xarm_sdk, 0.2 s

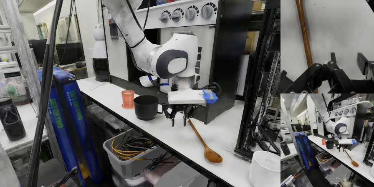R 566 -67 50, 7 6 -100, -65 76 0, 41. Camera 56 -342 400, 68 64 -36, 68 -74 -4
arm.set_servo_cartesian([565.8, -67.1, 50.4, -179.8, 5.5, -139.5])
arm.set_gripper_position(398)

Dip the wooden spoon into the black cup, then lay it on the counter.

arm.set_servo_cartesian([571.8, -75.9, 50.9, -179.3, 5.5, -138.4])
arm.set_gripper_position(395)
